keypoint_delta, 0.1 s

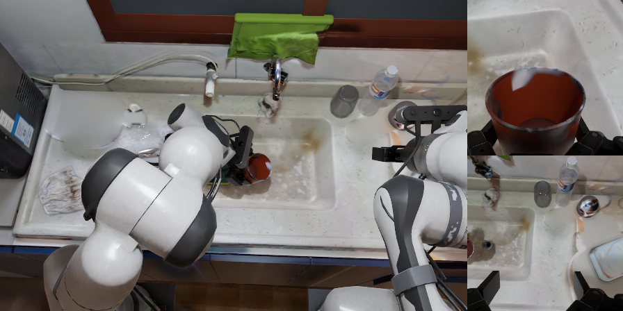R 360 782 347, 2 89 45, 100 -2 -1, 88. L 46 1129 439, 59 79 -15, -24 -1 -97, 86. Camera 1171, -1 92 40, 100 1 0

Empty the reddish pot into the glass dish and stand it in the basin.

R500500500496500500505500500 L541525509542470533523469454
